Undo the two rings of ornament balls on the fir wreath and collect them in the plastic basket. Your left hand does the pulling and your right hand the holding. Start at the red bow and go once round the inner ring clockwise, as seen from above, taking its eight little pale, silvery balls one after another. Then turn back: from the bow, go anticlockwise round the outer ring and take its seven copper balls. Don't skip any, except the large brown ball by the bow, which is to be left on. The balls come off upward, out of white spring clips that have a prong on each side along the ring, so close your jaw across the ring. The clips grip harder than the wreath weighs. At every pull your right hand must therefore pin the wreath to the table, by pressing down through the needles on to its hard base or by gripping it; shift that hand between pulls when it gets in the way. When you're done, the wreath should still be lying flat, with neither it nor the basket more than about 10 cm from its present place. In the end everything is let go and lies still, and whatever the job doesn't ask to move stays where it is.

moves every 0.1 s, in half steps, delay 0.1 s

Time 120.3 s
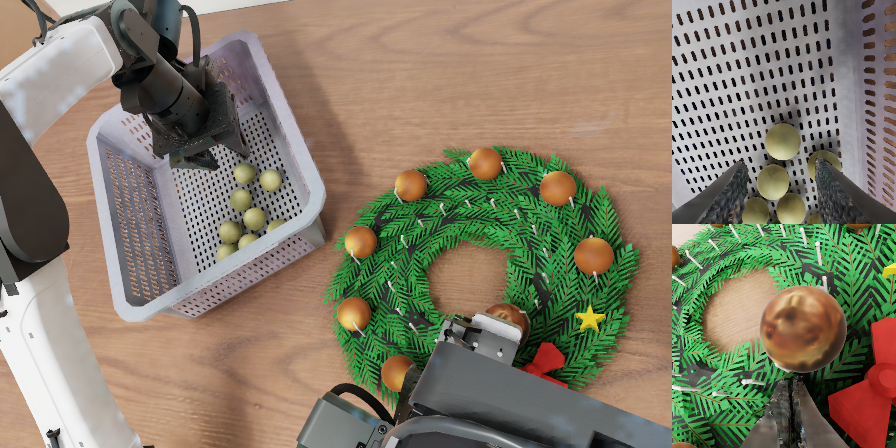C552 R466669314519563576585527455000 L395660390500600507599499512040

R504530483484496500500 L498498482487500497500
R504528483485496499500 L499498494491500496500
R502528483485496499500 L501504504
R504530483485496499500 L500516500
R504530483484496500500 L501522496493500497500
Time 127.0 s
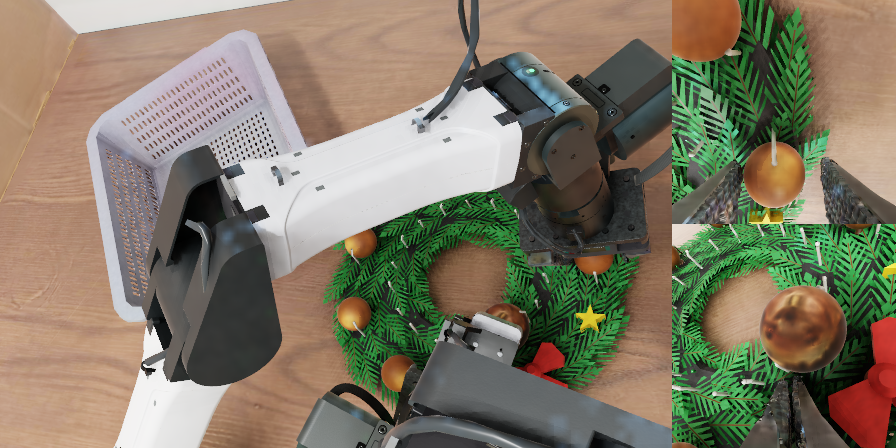C552 R466669314520563576585527455000 L497665335507600505599493485047

R502530483485496499500 L493508496
R504530483485496499500 L497504497
R504530483484496500500
R504530483483496498500
R504530483484496500500
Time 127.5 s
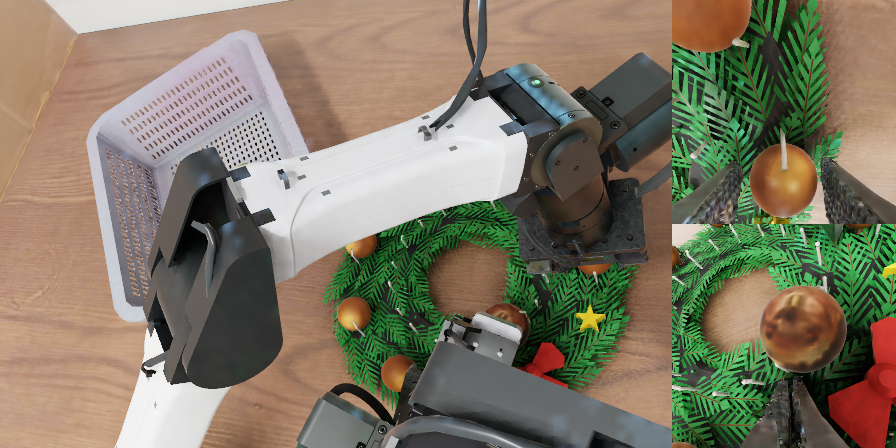C552 R466669314520563576585527455000 L496667334505600506599496486047

R502530483485496499500
R504530483485496499500
R504530483484496500500 L500496502500500500495
R504530483483496498500 L503494503500500500495
R504530483484496500500 L503494503500500500490
R502528483485496499500 L503494503500500500490
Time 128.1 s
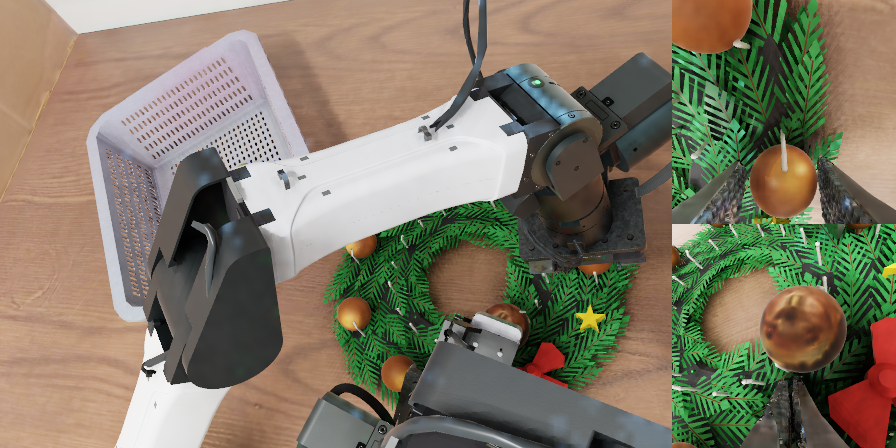C552 R466669314520563576585527455000 L496667334505600506599496486040

R502530483484496500500 L503494503500500498490
R504530483484496500500 L503494503500500498490
R502530483485496499500 L505486505500500498490
R502530483485496499500 L508478506500500498495
R504530483484496500500 L510462508501500498495
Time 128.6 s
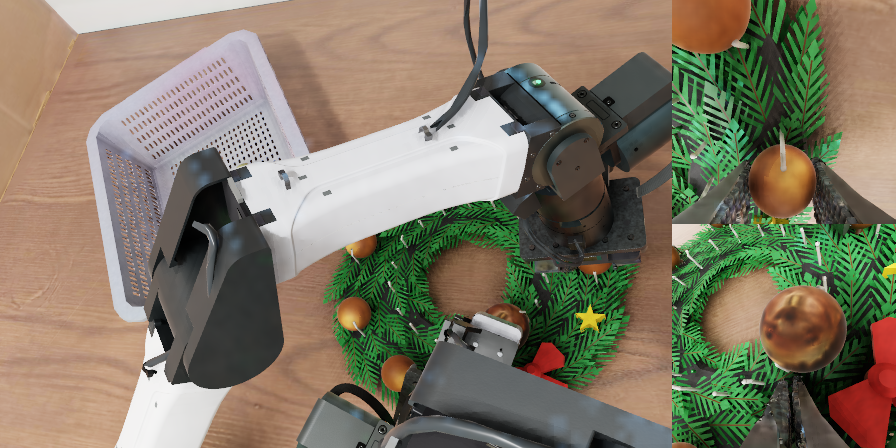C552 R466669314520562576585527455000 L496666334504600506599497486033

R504530483484496500500 L512448507501500496495
R504530483484496500500 L512430507503500493505
R504530483484496500500 L512422507503500493500
R502530483484496500500 L510440508504500493500
R502530483484496500500 L510462508504500493500
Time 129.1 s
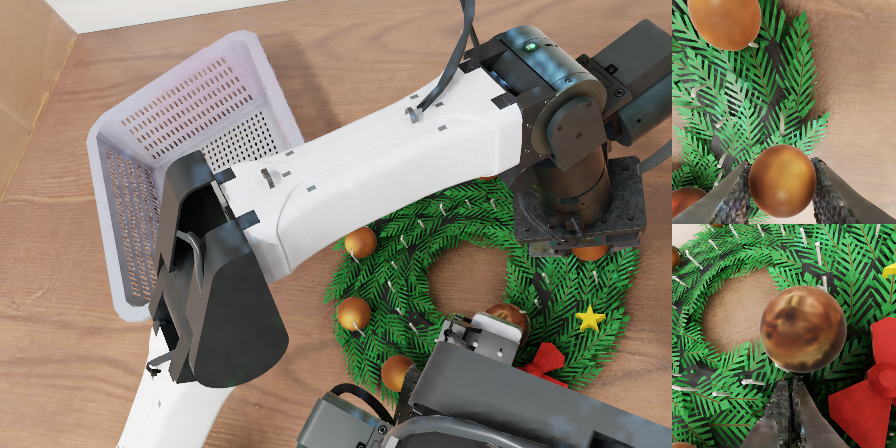C552 R466669314520562576585527455000 L497657334503600505599498486034

R502528483484496500500 L503482505
R502528483484496500500 L503482505
R502530483485496499500 L503482503
R502530483484496500500 L503482503
R504530483484496500500 L503482503
R502530483484496500500 L503482503
R502530483484496500500 L503482503
R502528483484496500500 L503482503
R502530483484496500500 L503482503
R502528483485496499500 L503484503
R502528483485496499500 L500492502
